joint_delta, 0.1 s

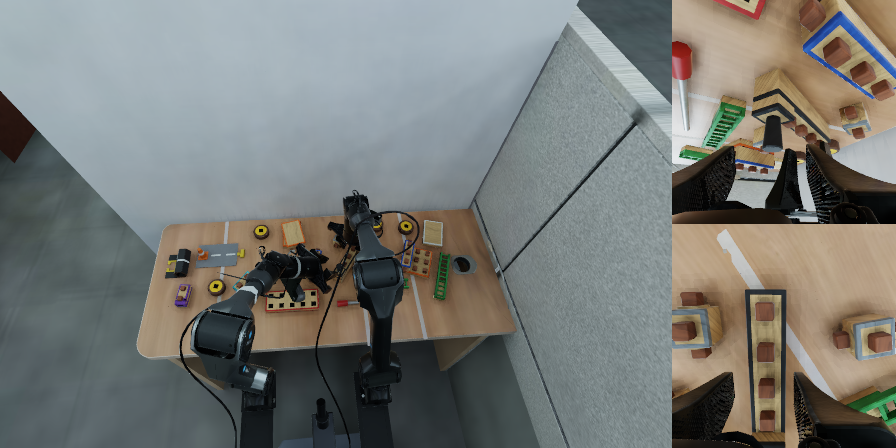R joints 5 112 -84 -1 67 38, 380 -115 67, 1 0 -100, -53 -85 -1, 43. L joints -17 87 -42 -65 36 -83, 296 -39 101, 33 -62 -71, 88 48 -1, 51. Camera -173 -37 1026, 56 -3 -83, -4 -100 0

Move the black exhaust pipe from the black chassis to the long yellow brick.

R499529530502452493501 L470536498430464558501
